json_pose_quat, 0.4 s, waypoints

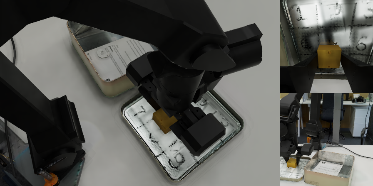R 174 -100 19, -3 1 -100, -22 -97 -1, 43. Camera -19 -194 526, 35 29 -89, 65 -76 0
{"arm": {"position": [0.174, -0.100, 0.019], "rotation": [0.005, -0.993, 0.113, 0.015], "gripper": 0.043}}

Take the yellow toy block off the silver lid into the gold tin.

{"arm": {"rotation": [0.006, -0.993, 0.113, 0.016], "gripper": 0.000}}
